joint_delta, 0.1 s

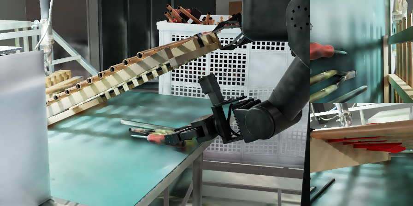R joints 73 -36 32 -151 -84 -26 -5, 163 -105 253, 83 35 -44, -45 -3 -89, 49. L joints 50 19 -19 -89 7 -35 22, 164 213 28, 93 -2 -37, -2 -100 0, 51. Camera -338 1277 412, 45 -86 -24, -88 -47 0

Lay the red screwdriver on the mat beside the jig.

R500500500500500500500457 L475497494522504503497499
